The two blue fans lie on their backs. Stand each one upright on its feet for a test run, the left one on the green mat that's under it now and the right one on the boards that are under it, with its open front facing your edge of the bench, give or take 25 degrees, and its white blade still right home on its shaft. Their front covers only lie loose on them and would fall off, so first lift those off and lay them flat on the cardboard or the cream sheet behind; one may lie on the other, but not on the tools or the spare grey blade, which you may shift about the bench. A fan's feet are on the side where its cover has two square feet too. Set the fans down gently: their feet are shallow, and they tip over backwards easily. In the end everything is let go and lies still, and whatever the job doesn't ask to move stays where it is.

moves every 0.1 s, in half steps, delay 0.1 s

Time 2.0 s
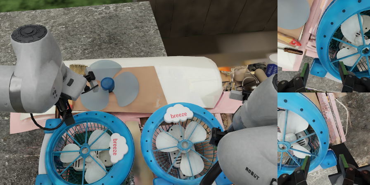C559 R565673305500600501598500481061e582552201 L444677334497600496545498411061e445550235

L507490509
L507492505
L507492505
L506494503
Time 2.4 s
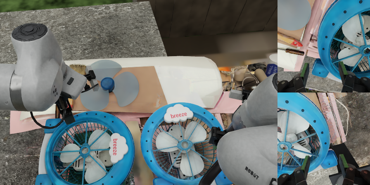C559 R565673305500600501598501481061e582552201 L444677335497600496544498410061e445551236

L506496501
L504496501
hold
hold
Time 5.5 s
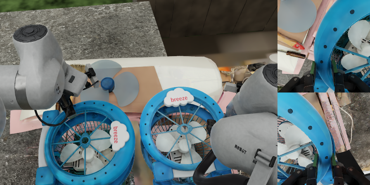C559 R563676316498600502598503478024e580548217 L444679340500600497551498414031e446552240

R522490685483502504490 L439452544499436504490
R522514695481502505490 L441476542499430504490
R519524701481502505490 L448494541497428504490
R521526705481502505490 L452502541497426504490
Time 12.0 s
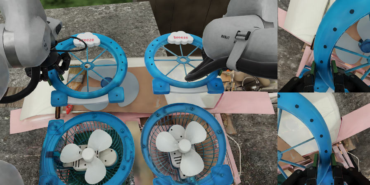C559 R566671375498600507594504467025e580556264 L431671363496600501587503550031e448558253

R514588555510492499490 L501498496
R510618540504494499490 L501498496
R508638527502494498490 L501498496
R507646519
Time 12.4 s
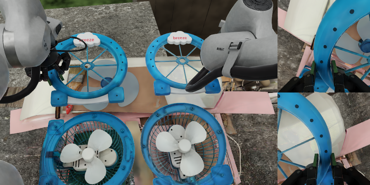C559 R567684381498599514595507469025e580560271 L432670363496600501587503549031e448558253

R508624513
R506600511
R507568509
R505546511
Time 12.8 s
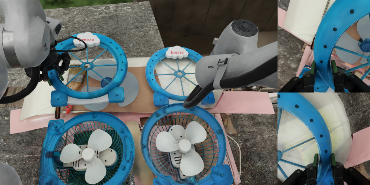C559 R568704381498599513595506470025e580568281 L432670363496600501587503550031e448558252

R502522512
R501508510
R501506508
R501506508
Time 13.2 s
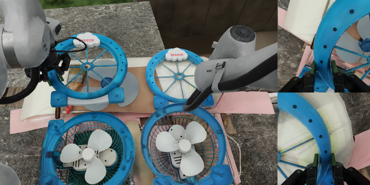C559 R569708381498599514595507470024e580570284 L432670362496600501587503550031e448558252

R501506508
R501506508
R501506508
R501506506
R501508504
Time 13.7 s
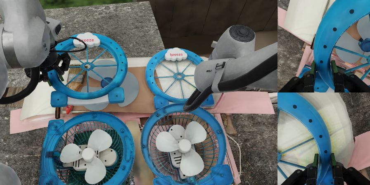C559 R568707382498599514596506471024e580570284 L432670362496600501587503550031e448558252

R502508502
R502506500
R502506500
R502506500
R502506500
R502506500
R502506500
R502506498
R502506498
R500508500
R500510500498502502490
R498514502
R496518501495504503490
R496518501495504503490
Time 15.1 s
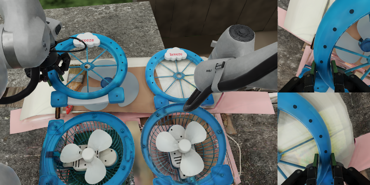C559 R568708382498599515596506472024e580570284 L432670362496600501587503550031e448558252

R494518501493504503490
R494512499493504503537 L508500503
R495504495493504503537 L513500506
R495478493493504503537 L551500511
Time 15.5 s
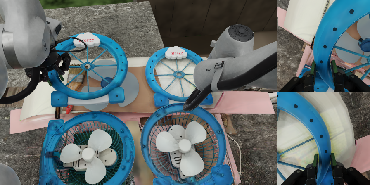C559 R568709383498599515596506472029e580571285 L432670362496600501587503549031e448558252

R497444493495506503528 L586498521
R516410488495520507518 L627498528
R535388479495536509508 L653498534
R570376464488562525500 L664502538498496502490
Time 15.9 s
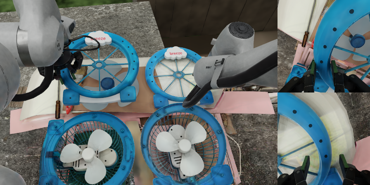C559 R569706385498599515595507468062e581571285 L445670364498600503588501548031e450558253

R596376453487582536500 L664506540
R598388437478592551500 L660510541495496503490
R586400423475596563500 L657512543495494503490
R542420407467596572488 L657512545495494503490
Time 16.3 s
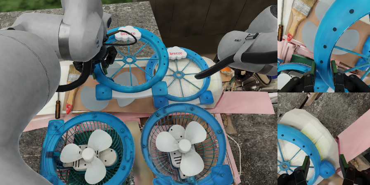C559 R585693384485598512573519434062e587565278 L471668369499600504588499547031e456560255

R505432398461594575488 L657512545495494503490
R473442391453590576492 L657514545495494503490
R457446391447586575500 L657516545495494503490
R451446392439582574500 L641532543495494503490
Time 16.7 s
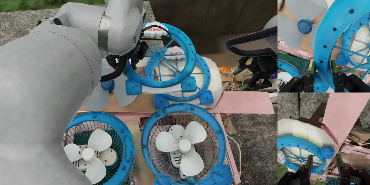C559 R591687373456589508526521406049e594562273 L495668373500600504589498546031e464566260

R453444392433580573500 L626546540495494503490
R452448398427574572500 L590584531495494503490
R451450406421570571500 L561614523495494505490
R441462419415562571500 L534634515495494505490
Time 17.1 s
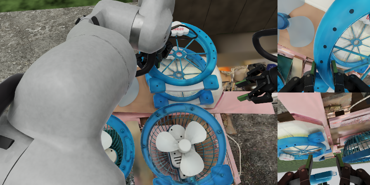C559 R587684359429571504484489402049e600562271 L513673377500600504589498546031e471574267

R435476434409556570500 L518640513497494504490
R429486445403548569500 L513618510500494502490
R428492451399542570500 L511596506500494502490
R429492459397534568500 L510566503502494502490
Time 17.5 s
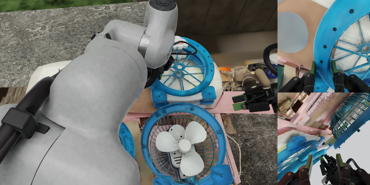C559 R580685348411545499470440426049e605566275 L515691377499600502589500546031e475582272

R434490468395526568500 L510544503502494502490
R434486482409518558500 L508528503502494500490
R434486495422512551500 L508518501
R437480505448508537500 L506508501500494502531
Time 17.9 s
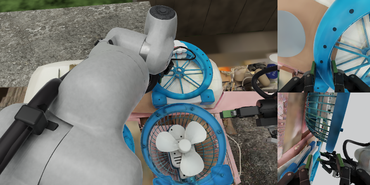C559 R570689340401517496486406469049e611577284 L516697378499600502588500547031e476584273

R440476511468504526500 L506500499500494502531
R457466516484502516500 L503474496500494502531
R473456516490502511500 L499450494500494502524
R484454516495502507500 L474432470498482502515
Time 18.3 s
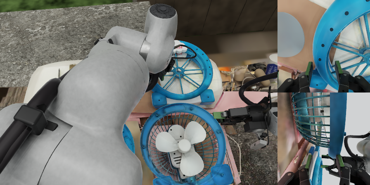C559 R563693339400506496495401485049e613584289 L516694379500600504588499547051e475583273

R486454512497502508500 L449424446495472503506
R486456510497502508500 L410440410492458503493
R488456510497502508500 L382458382490448503493
R491462509 L366484361490440501494
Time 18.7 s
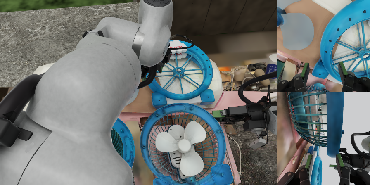C559 R562691340400504496497401487049e612584289 L510683376500600504582497557058e472575267

R493470505 L362500353492438499500
R498480502 L364510351494436497500
R498490498 L368514350496436497500
R499498494 L377512359496438497500
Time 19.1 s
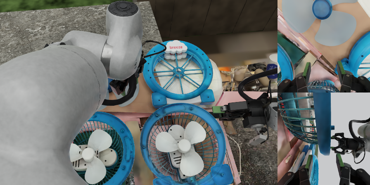C559 R561687342400502496498401487049e612582288 L490682360500600501562500579055e463563256

R499502492 L388508369498442498500
R499504494 L420504397498456498500
R501504496 L446502426500468498500
L472502454500480500500
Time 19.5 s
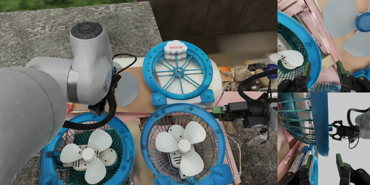C559 R561687341400502496499401488049e611582288 L474683344502600499540500592055e456555245

L488502474500488502500
R504502501 L494504487500492502500
R504502501 L495504493502494502500
L495504495
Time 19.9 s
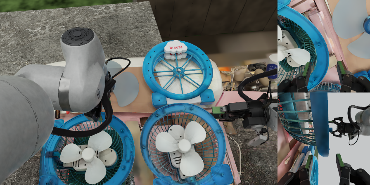C559 R561687341400502496499401488049e611582288 L472682340503600499535500594055e453553242

L495504495
L495504495
L496502497
hold
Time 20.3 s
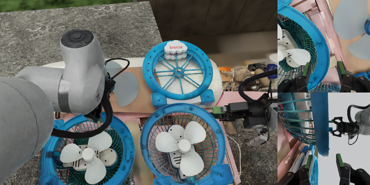C559 R561687341400502497499401488049e611582288 L471683340503600499533500594055e453553242

hold
hold
hold
hold
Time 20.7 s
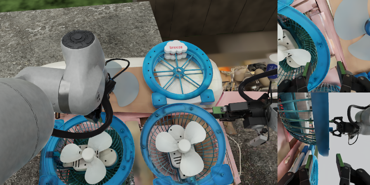C559 R561687341400502497499401487049e611582288 L471683340502600500533500594055e453553242

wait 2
L500512500
L502524502
L504544503500502502495
L505564507500502502495
L505574507
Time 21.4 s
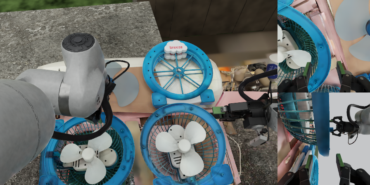C559 R561687341400502497498401487049e611582288 L471685339501600500533499594052e454554242

L507578509
L509564509
L509548509
L509532509498500498460
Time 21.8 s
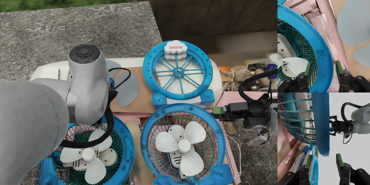C559 R561687341400502497498401487049e611582288 L471694339499600501533500594049e457556247

L509520509499500496460
L511514510499500496460
L511512510499500496463
L509512507497500495469
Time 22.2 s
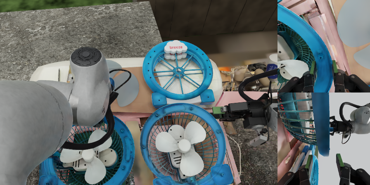C559 R561687341400502497498401487049e611582288 L471695339499600501533499594032e458556248

L509512507497500495469
L509512507497502495469
L509512507
L507512507
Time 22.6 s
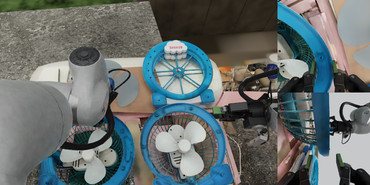C559 R561687341400502497498401487049e611582288 L471695339500600501532499595031e458557248

L505512507
L505512507
L503512507
L503512507
L499512508498498500490
L495512509498494500490
L476510513498476500490
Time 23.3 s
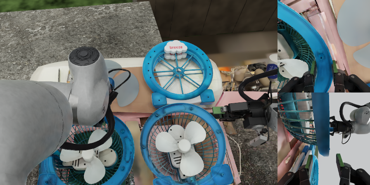C559 R561687341400502497498401487049e611582288 L471695339501600501532499595031e457557248

L457510518498460502490
L433510519498444502490
L413510516497434504490
L402510506497428504490
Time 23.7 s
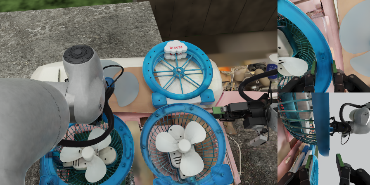C559 R561687341400502497498401487049e612582288 L468695341502600501515499599029e457557249

L402508496497426504490
L405508484496424501490
L409508473496424501490
L413508459496422501490
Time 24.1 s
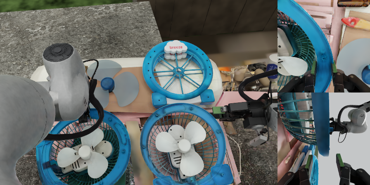C559 R561687341400502497498401487049e612582288 L455695343501600502479498598029e455557250

L417508448496422501490
L421508434496424499490
L424508422496424499490
L500500500500500500490
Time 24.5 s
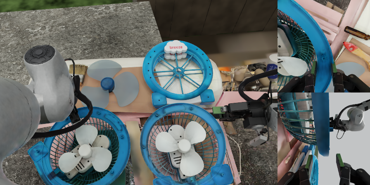C559 R561687341400502497498401487049e612582288 L445695342500600502449498586029e453556249

L500500500500500500490
L508500503500508500490
hold
hold
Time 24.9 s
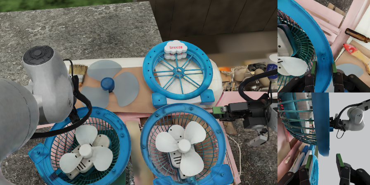C559 R561687341400502497498401487049e612582288 L444695341500600502447498585028e453556249

hold
L494500499500498500490
L488502498500494500490
L471502490500480500490
L454502483500466500490
L437502473500452500490
L427502463500444502490
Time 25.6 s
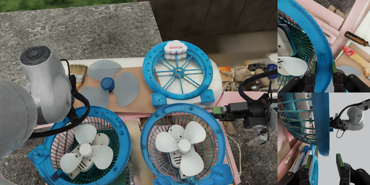C559 R561687341400502497498401487049e612582288 L442695341500600502441498580029e453556249

L424502451498440502490
L428502441498440500490
L433502432498440500490
L438500424500440500490
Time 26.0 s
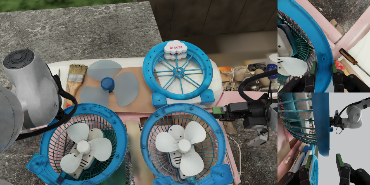C559 R561687341400502497498401487049e612582288 L432696338499600502421498561029e451556248

L446500415498440500490
L452500410498440500490
L464500412498446500490
L474500415498452500490
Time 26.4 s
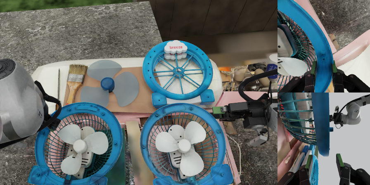C559 R561687341400502497498401487049e612582288 L423696331498600503406498535029e447554244

L488500430498464500490
L496500443498474500490
L504500456498484500490
L507500467498490500490
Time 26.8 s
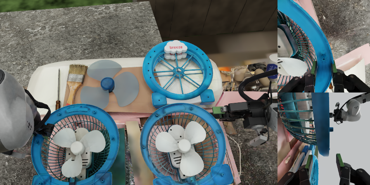C559 R561687341400502497498401487049e612582288 L419696324498600502402498518028e444552240

L508490473498494500522
L508480475498496500522
L507458479498496500522
L504436484498496498514
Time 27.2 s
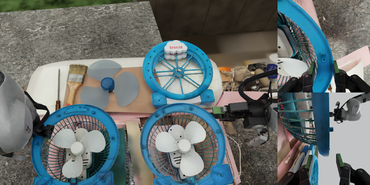C559 R561687341400502497498401487049e612582288 L419695323497600502401497516040e443551238

L494432497501492478505
L480436509501486462500
L470454514502486442500
L474470514502490444500
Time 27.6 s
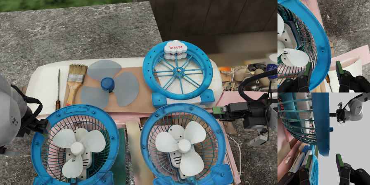C559 R561687341400502497498401487049e612582288 L418688324508600503401508511050e439550233

L466482525504492430500
L459498532504492414500
L447510543504492402500
L439528546503494395500
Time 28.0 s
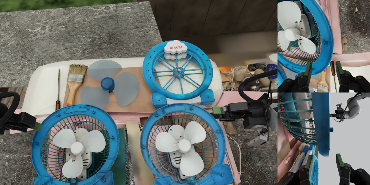C559 R561687341400502497498401487049e612582288 L416683326548587509412547506050e437554242

L443546544499496393500
L471564536496500388500
L496572528494502386500
L523562522495504394500
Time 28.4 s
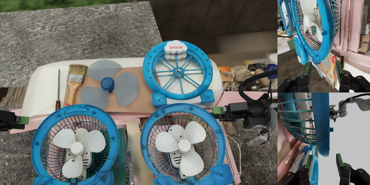C559 R561687341400502497498401487049e612582288 L410686331586548516451587504050e425573268

L538544516496506404500
L537522511498508433500
L531504511498508459500
L513488506497508479500
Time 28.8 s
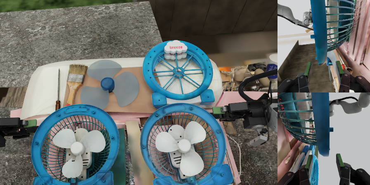C559 R561687341400502497498401487049e612582288 L416696333599506516493600503050e409598279

L501476504497506490500
L494474499495504493500
L493478495495504495500
L493480493493502495500
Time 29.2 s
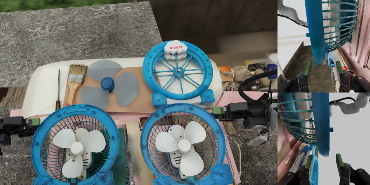C559 R561687341400502497498401487049e612582288 L418696334599502514498600505050e407603281

L493480491493502495500
L493484493493502495500
L495488493494502497500
L499494494
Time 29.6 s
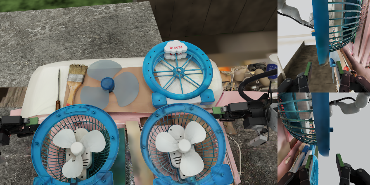C559 R561687341400502497498401487049e612582288 L417694334599500514500600503050e407603280

L501498494
L503500494
L503500496
hold
